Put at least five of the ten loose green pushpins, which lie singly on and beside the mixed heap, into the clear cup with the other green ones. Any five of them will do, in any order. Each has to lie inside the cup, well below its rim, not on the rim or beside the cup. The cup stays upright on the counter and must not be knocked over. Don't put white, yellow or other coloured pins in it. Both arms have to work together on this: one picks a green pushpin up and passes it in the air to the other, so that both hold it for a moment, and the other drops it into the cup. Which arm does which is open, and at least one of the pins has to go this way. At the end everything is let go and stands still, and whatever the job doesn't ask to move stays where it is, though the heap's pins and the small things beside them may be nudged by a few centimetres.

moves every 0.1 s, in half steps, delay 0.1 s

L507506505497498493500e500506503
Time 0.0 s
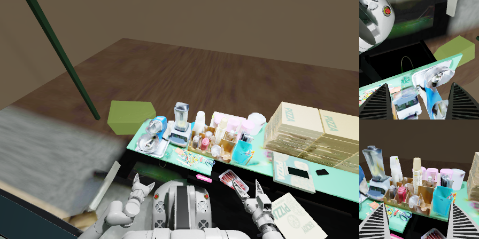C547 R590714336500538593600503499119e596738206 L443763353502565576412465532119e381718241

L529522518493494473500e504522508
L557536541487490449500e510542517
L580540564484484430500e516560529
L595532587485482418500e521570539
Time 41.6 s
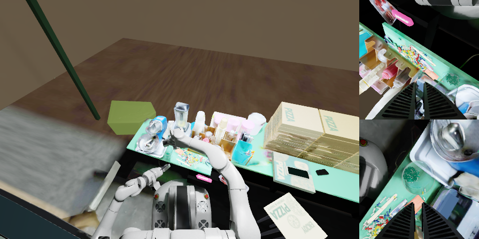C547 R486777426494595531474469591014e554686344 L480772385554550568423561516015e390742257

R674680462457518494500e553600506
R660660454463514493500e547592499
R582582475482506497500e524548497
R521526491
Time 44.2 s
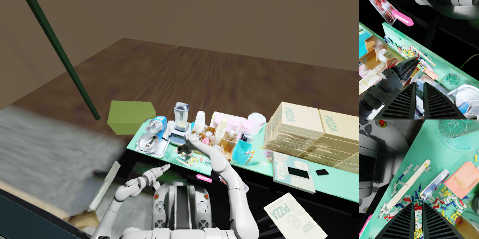C547 R514812419499600508482492598014e561703344 L480772385554550568423561516015e390742257

R497496505
R498498503
hold
hold
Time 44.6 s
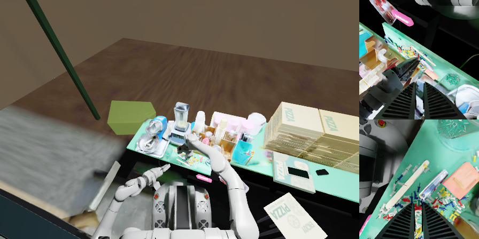C547 R513811419499600508482492598014e560702344 L480772385554550568423561516015e390742257

hold
R500498500500500500487
R500498500500500500487
hold
hold
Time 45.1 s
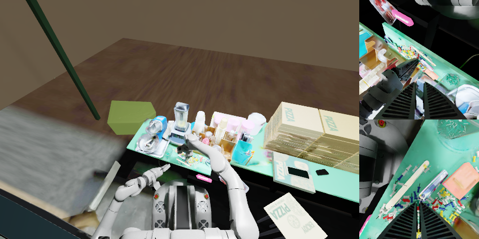C547 R513811419499600508482492598004e561702344 L480772385554550568423561516015e390742257

hold
R485472504503508507497
R471446506506514512497
R458438514509520519497
R451446514511524523497
R451454514510526524497
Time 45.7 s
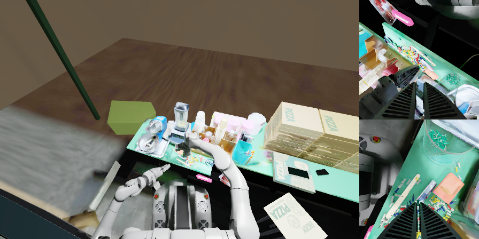C547 R505802421490599513493486599004e565696344 L480772385554550568423561516015e390742257

R453456511510526524497
R452456512510524524497
R453458511511524523497
R453460511510526524497
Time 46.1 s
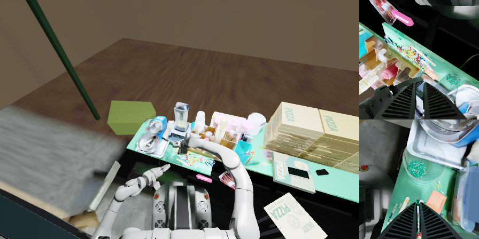C547 R493792424475594524513479597004e571694344 L480772385554550568423561516015e390742257

R454466506508526523497
R455468507508524523497
R452468505508524523497
R477486501505514513497
